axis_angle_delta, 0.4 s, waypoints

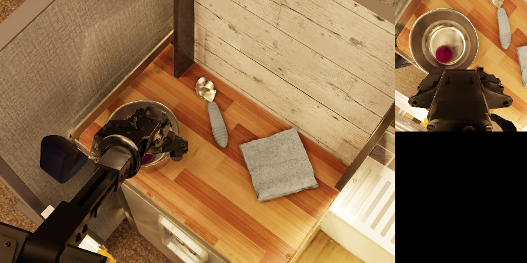R 240 93 76, 19 10 -98, 62 -78 4, 48. Camera 29 -156 843, 33 26 -91, 63 -78 0

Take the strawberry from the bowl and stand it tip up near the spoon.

position: -0.6 3.6 -1.0; rotation: 0.19 0.42 -0.89 7.0
